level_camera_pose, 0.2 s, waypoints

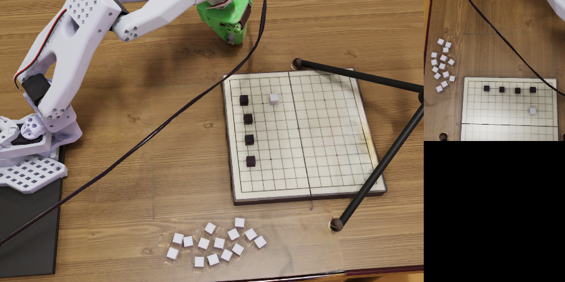R 38 512 433, 19 97 16, -89 10 45, 10. Camera 526, 0 89 46, 100 0 0
R509628358519597516411510545010

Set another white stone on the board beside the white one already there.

R509622358518597515411510545000
